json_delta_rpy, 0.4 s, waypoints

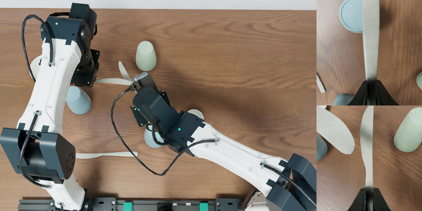R 314 77 167, 65 40 -65, 50 -87 -3, 10. L 357 229 197, 5 9 -99, 98 -19 3, 10. Camera 28 35 899, 34 -1 -94, 0 -100 1

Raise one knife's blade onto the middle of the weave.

{"right": {"position": {"x": -0.2, "y": 0.2, "z": 0.6}, "rotation": {"roll": 0.4, "pitch": -0.2, "yaw": 0.5}, "grip": 0.00}, "left": {"position": {"x": -6.6, "y": -16.6, "z": -33.4}, "rotation": {"roll": -1.8, "pitch": 4.0, "yaw": 11.6}, "grip": 0.00}}
